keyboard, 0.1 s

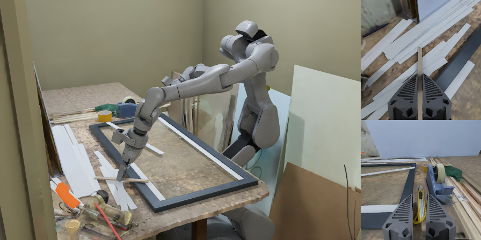R -179 754 2302, -75 55 -38, -45 1 89, 48. L -253 786 1443, -38 92 11, 30 1 95, 13. Camera 816, 0 34 94, 100 0 0

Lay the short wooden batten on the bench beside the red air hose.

L> r1 x6
